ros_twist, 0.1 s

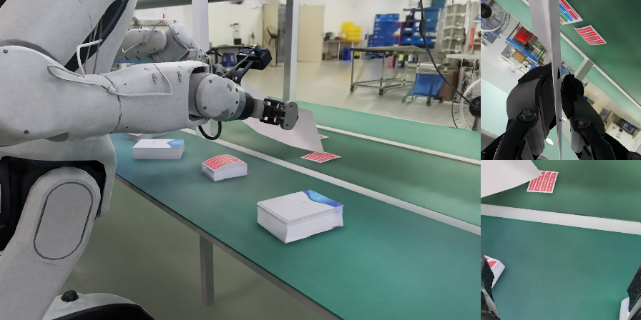R 351 -233 196, 95 17 -27, 17 -99 -1, 120. L 477 57 190, 80 -9 -60, -36 72 -60, 2. Camera -267 -864 370, 60 73 -31, 77 -64 0

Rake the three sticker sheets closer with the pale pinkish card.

right_twist: {linear: {x: 0.000, y: 0.000, z: 0.000}, angular: {x: 0.00, y: 0.00, z: 0.00}}
right_gripper: {position: 0.120}
left_twist: {linear: {x: -0.101, y: -0.002, z: 0.001}, angular: {x: -0.01, y: 0.10, z: -0.06}}
left_gripper: {position: 0.000}
